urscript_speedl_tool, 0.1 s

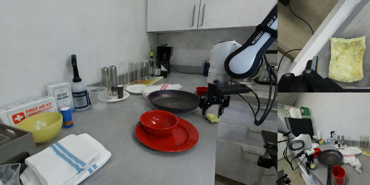R 358 335 617, 1 100 -1, -99 1 -15, 77. Camera 363, 0 32 95, 100 1 0

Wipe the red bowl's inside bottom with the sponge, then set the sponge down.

speedl(in_tool([-0.003, 0.000, 0.027, 0.00, 0.00, -0.03]), a=5)
rq_move(22)
